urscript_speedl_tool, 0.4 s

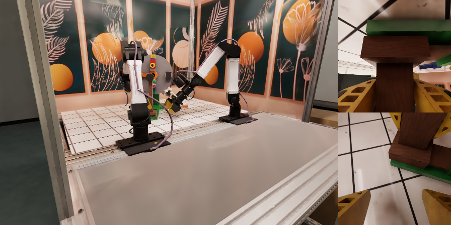R -8 276 1065, -69 69 -21, -32 -3 95, 69. L -108 252 1064, 71 71 0, 1 0 100, 44. Camera 328, 0 26 96, 100 0 0

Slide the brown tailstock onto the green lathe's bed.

speedl(in_tool([0.000, 0.000, 0.000, 0.00, 0.00, 0.00]), a=5) # right
rq_move(63) # right
speedl(in_tool([0.000, 0.027, 0.000, 0.00, 0.00, 0.00]), a=5) # left
rq_move(162) # left
